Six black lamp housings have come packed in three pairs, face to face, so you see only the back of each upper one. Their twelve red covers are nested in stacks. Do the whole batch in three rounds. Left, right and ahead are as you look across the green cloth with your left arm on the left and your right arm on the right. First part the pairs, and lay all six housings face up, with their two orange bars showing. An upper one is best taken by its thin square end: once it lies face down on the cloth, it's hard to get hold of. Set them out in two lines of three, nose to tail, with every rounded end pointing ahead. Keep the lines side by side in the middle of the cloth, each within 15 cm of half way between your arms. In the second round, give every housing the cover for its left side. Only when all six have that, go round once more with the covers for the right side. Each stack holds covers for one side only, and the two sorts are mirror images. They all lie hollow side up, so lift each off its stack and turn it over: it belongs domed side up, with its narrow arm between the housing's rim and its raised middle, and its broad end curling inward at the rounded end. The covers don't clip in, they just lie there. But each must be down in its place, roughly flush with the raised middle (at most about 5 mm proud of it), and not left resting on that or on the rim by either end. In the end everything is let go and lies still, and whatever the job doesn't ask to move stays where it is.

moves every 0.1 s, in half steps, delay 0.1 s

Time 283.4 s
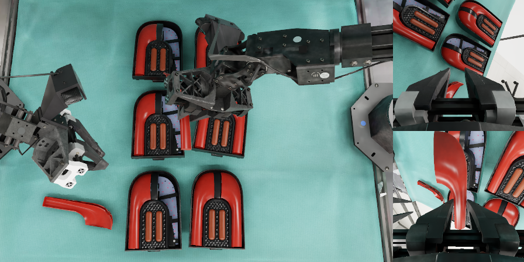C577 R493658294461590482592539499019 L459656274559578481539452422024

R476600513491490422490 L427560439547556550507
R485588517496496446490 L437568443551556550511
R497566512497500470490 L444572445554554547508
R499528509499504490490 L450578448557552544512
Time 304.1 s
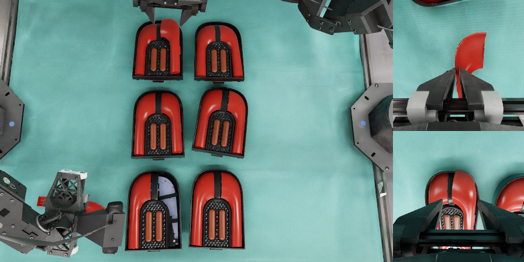C577 R483681358492599492600508497055 L443686259503597524487524404004

R509544496497498493500
R509538496497498493500
R508532495499498495500
R509532496497498493500
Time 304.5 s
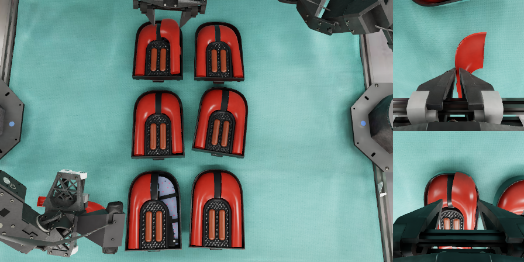C577 R483682358492599492600508497055 L443686259503597524487524404004

R509532494497498493500
R509532494497498493500
R509530494496498495500
R507524497
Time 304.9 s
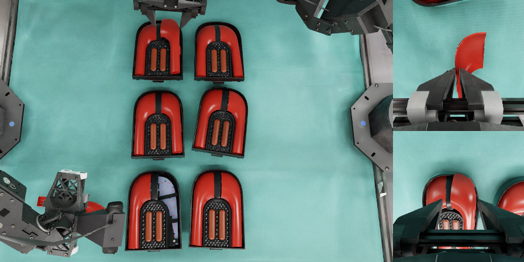C577 R484684358493599492600507497055 L443686259503597524487524404004

R505516496
R503508499
R503504499
hold
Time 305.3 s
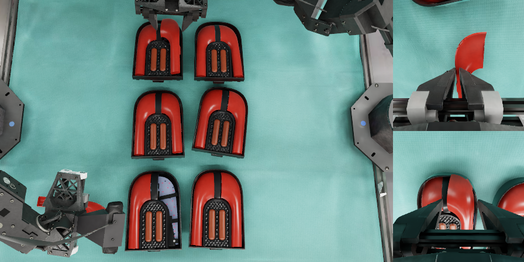C577 R484687358494599491600505498055 L443686259503597524487524404004

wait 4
R500502500
hold
R500502500
hold
hold
R500500500500500500460
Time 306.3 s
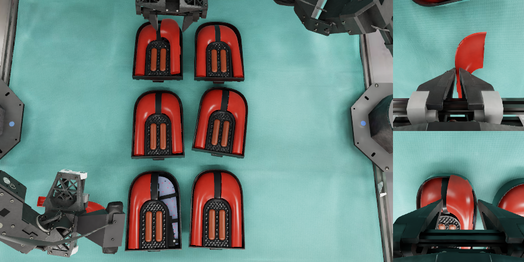C577 R484687358494599491600505497055 L443686259503597524487524404004

R500500500500500500460
R500500500500500500460
R500500500500500500460
R500500500500500500460
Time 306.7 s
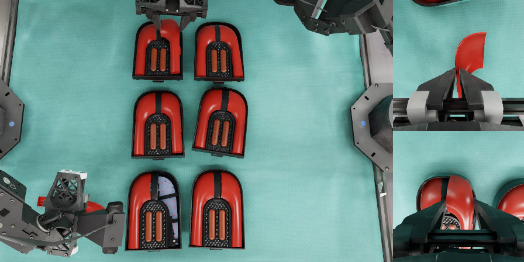C577 R484687358494599491600505497043 L443686259503597524487524404004

R500496500
R500490500
R500486500
R500482500
R497482501
R495482501
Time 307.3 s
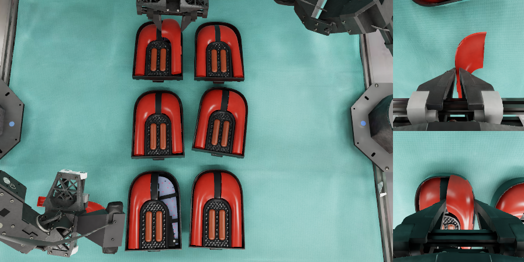C577 R485687358495599490600504497043 L443686259503597524487524404004

R495482501
R493482503
R493484503
R493484500
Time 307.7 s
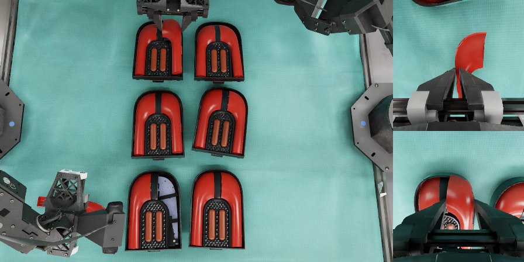C577 R485687357496599490600504497043 L443686259503597524487524404004

R493484500
R495486501
R496488502
R497492501
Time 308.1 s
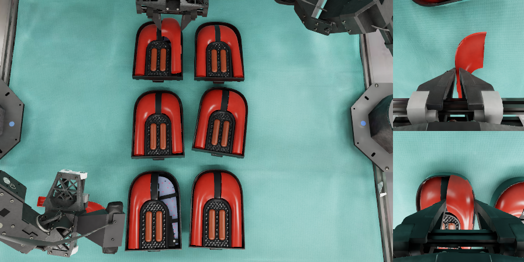C577 R485686358495599490600504498043 L443686259503597524487524404004

R497492501
R497492501
R500494500
R499496502
R500496500
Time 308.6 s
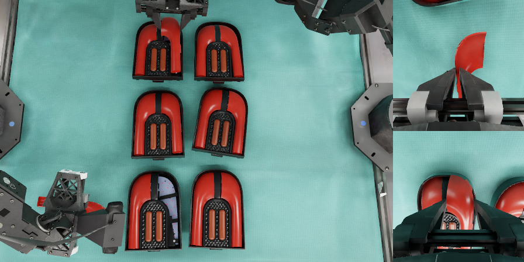C577 R485685358495599490600505498043 L443686259503597524487524404004

hold
hold
hold
hold
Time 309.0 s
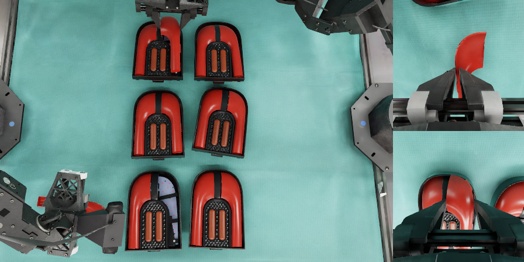C577 R485685358495599491600505498043 L443686259503597524487524404004

hold
R501500498499502506490
R501500498499502513490
R501502494499502521490
R505508496497504524490
R507508497496504526490
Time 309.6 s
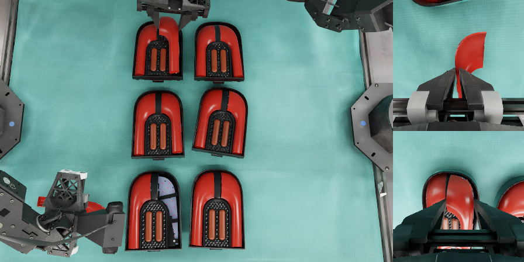C577 R484684357485598491599515497043 L443686259503597524487524404004

R508512495495504527490
R508512495495504523490
R508512495496504521490
R506512494497502512490
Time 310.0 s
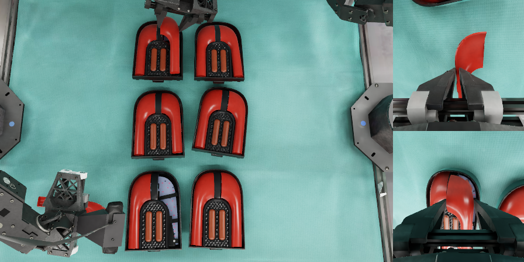C577 R484683357469595490595530494043 L443686259503597524487524404004

R505512499497502505490
R505512496
R505512496
R505514499
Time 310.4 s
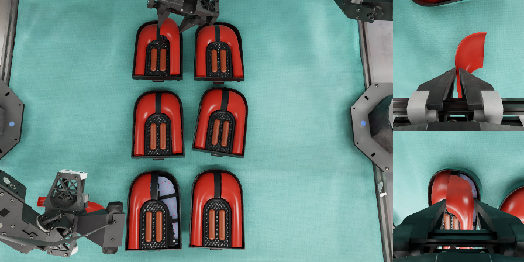C577 R484683357465593490594535493043 L443686259503597524487524404004

R505514499
R505512499
R504508500
R502506501
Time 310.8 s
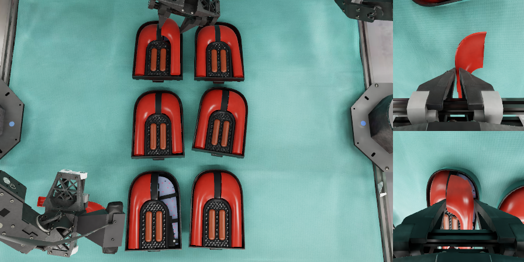C577 R485684356465593490594534493043 L443686259503597524487524404004

R502506501
R501506498
R501506498
R500506500
R501506498
R500506500
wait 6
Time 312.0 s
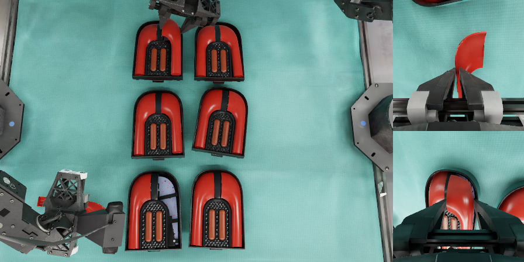C577 R485684356465593490594534493043 L443686259503597524487524404004

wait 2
R500500500501502503490
R501502498500502504490
R502504497499502506490
R502500497499500509490
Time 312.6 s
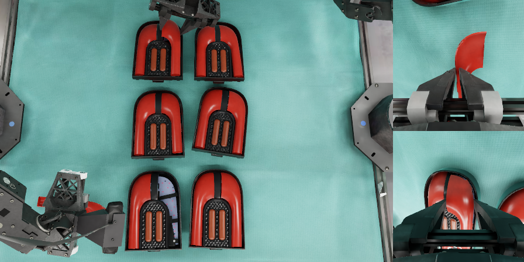C577 R485686356464593489593535492043 L443686259503597524487524404004

R502496497500500507490
R500490496
R499488497
R499490497
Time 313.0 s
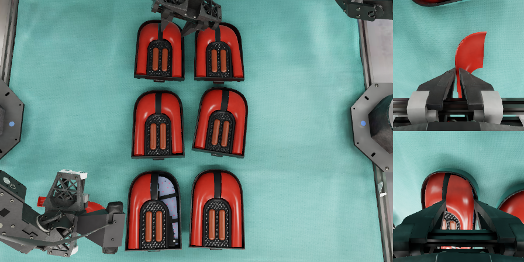C577 R485687356462592489592537492043 L443686259503597524487524404004

R499488497
R499488497
R499488497
R501488498
R498490499
R498492499
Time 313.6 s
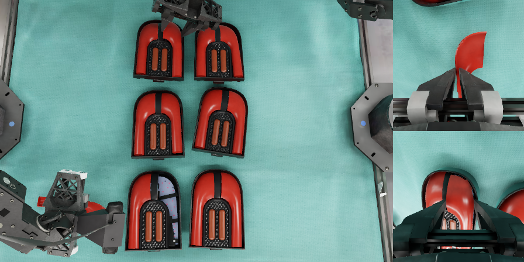C577 R485686356462592489592538492043 L443686259503597524487524404004

hold
R498496499
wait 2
R499500497500500500514
R499500497500500500511
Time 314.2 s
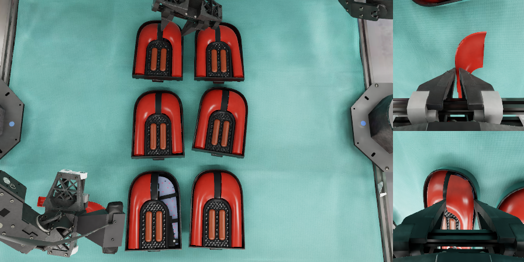C577 R485685356461592489592538492043 L443686259503597524487524404004

R499500497500500500510
hold
hold
hold
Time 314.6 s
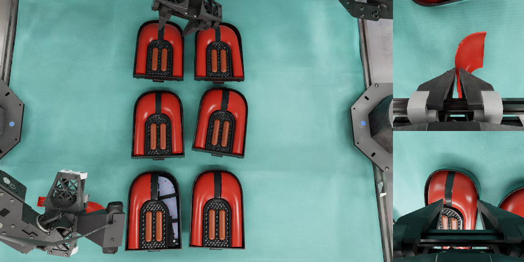C577 R485685356461591489592538492053 L443686259503597524487524404004

R503494499
R506488501
R510468495
R513454489
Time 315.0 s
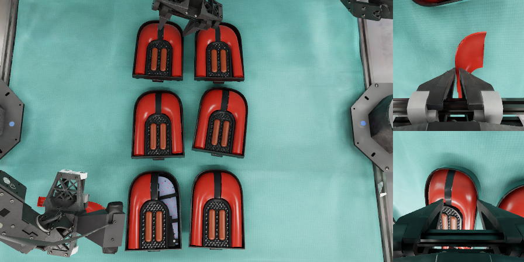C577 R486683355461591489592538492053 L443686259503597524487524404004

R513454468494496482500
R510464452490490466500
R503476441489484453495
R500492442487482448495
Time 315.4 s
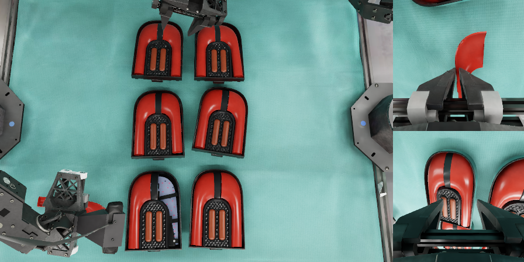C577 R488676350473595485596527492052 L443686259503597524487524404004

R504506451488484451495
R504510463491488457500
R501510482495492474500
R500510496498496487500
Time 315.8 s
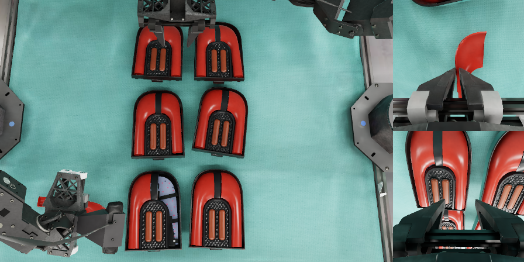C577 R489675341500597477600500501047 L443686259503597524487524404004

R500512504
R499510506
R499512506
R499512506
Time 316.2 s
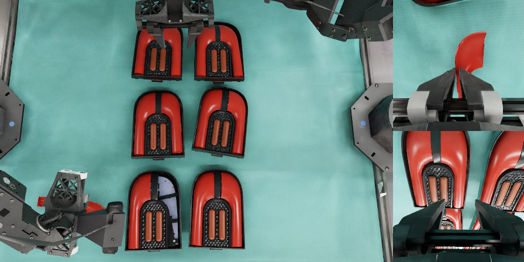C577 R489675340503597476600497502047 L443686259503597524487524404004

R500508504
R501504503
hold
hold
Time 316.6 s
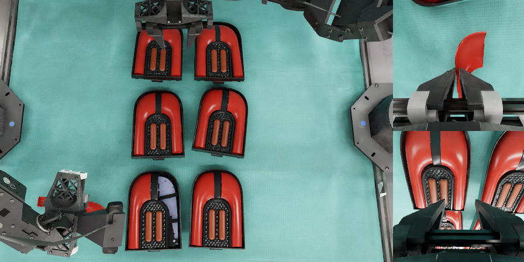C577 R489676340504597476600496502047 L443686259503597524487524404004

hold
R506478490497500512500 L507484507490492497497
R511456478495498523500 L517468515480484490497
R532416456497500543500 L532438531462468477497
R550386441500502558500 L542422547453458469497
R563402442511514567500 L551416555448452462497
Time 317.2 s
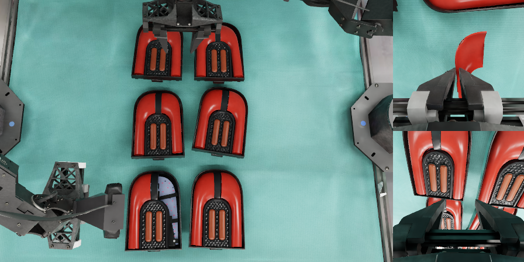C577 R491669335489596475599512502047 L447680261509599511500511401004

R569430448520524571500 L556422558451450458497
R559474468530532565500 L565432558457448455497
R547500480538536561500 L571438560460446454497
R529510483539534559500 L576446563463446454497
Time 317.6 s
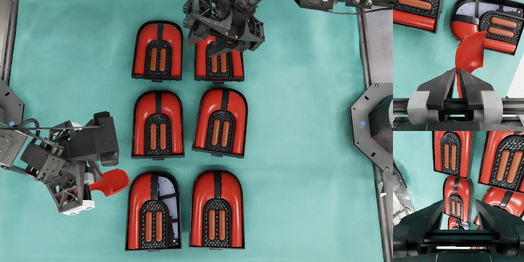C577 R501657329449586493586551492047 L457666271534593489529479407004

R518506483538530561500 L582450569464446452497
R510494476531520556500 L587454572465446450497
R506490471519508542500 L557472549476464467497
R499482455516498550500 L559474550476466467497
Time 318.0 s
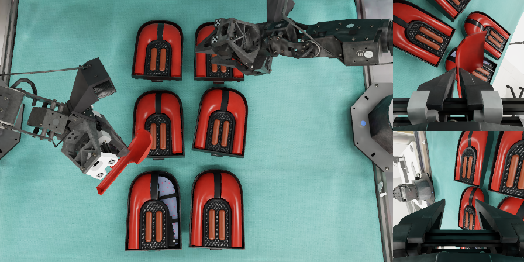C577 R504655327424562520561579491047 L471658282563577487546450427004

R499468425515484560500 L571470557470462461497
R499454394510476572500 L589468573461454453497
R512450376501466568500 L581478575462456455497
R516474416499474539500 L555488552468472469497
